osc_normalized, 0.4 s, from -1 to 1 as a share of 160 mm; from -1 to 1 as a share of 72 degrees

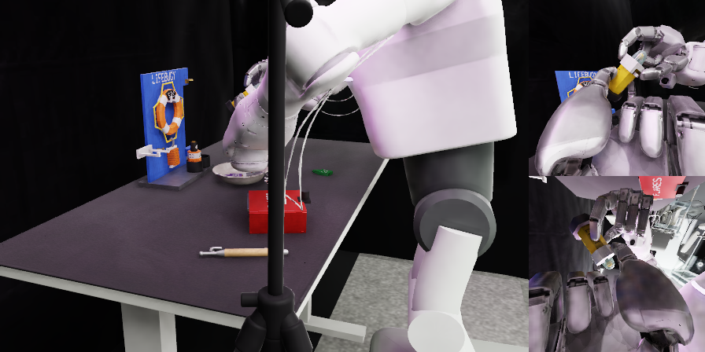R 373 53 246, 34 82 -46, -62 -18 -76, 38, tips -53 -72 197, -50 -121 197, -28 -78 95, -8 -81 90, 11 -88 80. L 389 68 228, 30 -60 74, -22 -80 -56, 31, tips -49 80 190, -50 123 192, -28 84 91, -7 86 85, 10 93 75. Camera -27 1183 391, 30 -91 -28, -95 -31 0

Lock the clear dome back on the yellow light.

[0.001, -0.001, -0.001, -0.001, -0.001, 0.000, 1.00, 0.000, 0.000, 0.000, 0.000, 0.000, 0.000, 0.000, 0.000, 0.000, 0.000, 0.000, 0.000, 0.000, 0.000, 0.000, -0.002, -0.002, 0.002, 0.001, 0.000, -0.001, -0.07, -0.024, -0.048, 0.011, -0.014, 0.034, 0.006, 0.000, 0.000, 0.000, 0.000, 0.000, 0.000, 0.000, 0.000, 0.000]
